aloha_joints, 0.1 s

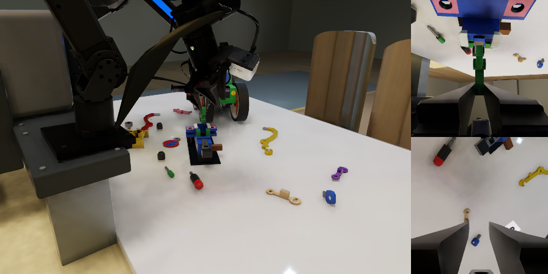R joints -7 65 30 -29 -4 61, 247 -269 223, 41 3 -91, 84 37 39, 22. L joints -27 147 108 -50 54 91, 343 -91 138, -40 -70 -59, 87 -48 -3, 11. Camera -146 -737 383, 56 74 -37, 79 -61 0
[-0.474, 2.573, 1.893, -0.881, 0.940, 1.597, 0.13, -0.119, 1.134, 0.519, -0.502, -0.072, 1.061, 0.26]

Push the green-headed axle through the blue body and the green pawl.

[-0.477, 2.594, 1.890, -0.861, 0.942, 1.619, 0.00, -0.121, 1.132, 0.519, -0.491, -0.057, 1.059, 0.26]
